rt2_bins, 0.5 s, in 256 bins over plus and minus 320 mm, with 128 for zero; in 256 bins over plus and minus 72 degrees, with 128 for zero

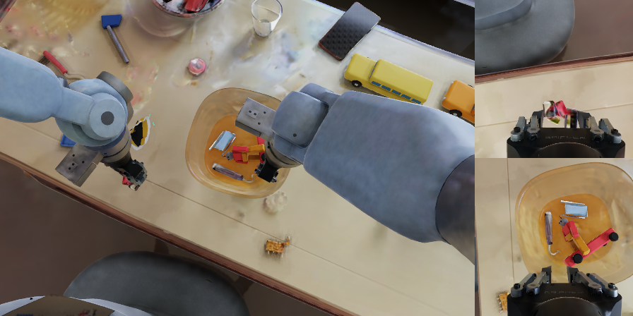R 402 -178 127, 3 11 -99, 97 -23 0, 24. L 324 96 71, -11 3 -99, 33 94 0, 51. Camera 205 -155 869, 26 4 -96, 24 -97 2

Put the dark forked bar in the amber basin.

0 128 73 123 132 128 125 173 131 118 140 127 128 189 166
